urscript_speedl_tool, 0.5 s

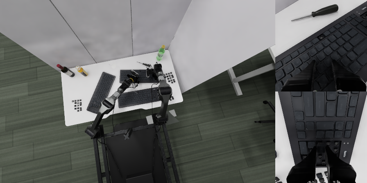R 169 1187 418, 0 100 0, -1 0 100, 15. L -16 1205 412, 38 75 55, 82 0 -57, 31. Camera 1230, 0 98 21, 100 0 0

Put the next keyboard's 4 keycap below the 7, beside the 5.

speedl(in_tool([-0.076, -0.018, -0.015, -0.01, -0.01, -0.16]), a=5) # right
rq_move(227) # right
speedl(in_tool([0.000, 0.000, 0.000, 0.00, 0.00, 0.00]), a=5) # left
rq_move(174) # left
